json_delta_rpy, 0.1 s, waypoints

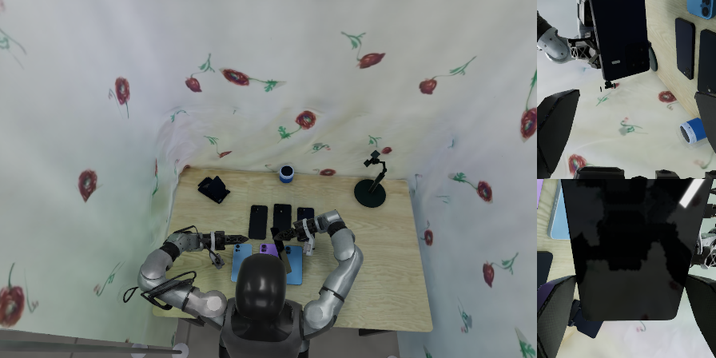R 270 -26 161, -28 88 -38, -34 28 90, 73. L 245 96 175, 22 -94 -24, 25 30 -92, 81. Camera -86 -6 1206, 48 3 -87, 9 -100 1

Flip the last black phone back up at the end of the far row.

{"right": {"position": {"x": 6.0, "y": 15.6, "z": 17.1}, "rotation": {"roll": 8.9, "pitch": 0.8, "yaw": -2.6}, "grip": 0.39}, "left": {"position": {"x": -2.9, "y": -8.5, "z": 2.9}, "rotation": {"roll": -5.1, "pitch": -0.1, "yaw": -1.0}, "grip": 1.00}}
